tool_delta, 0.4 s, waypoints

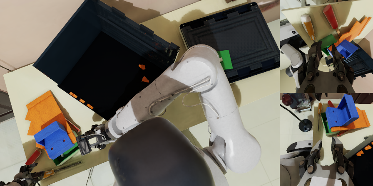R -205 1004 -7, -71 64 -29, -38 0 93, 31. L -431 1058 -118, 10 91 39, -34 -34 88, 28. Camera 1166, 0 98 19, 100 0 0

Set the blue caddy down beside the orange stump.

R500500500500500500501 L452548494441495513499
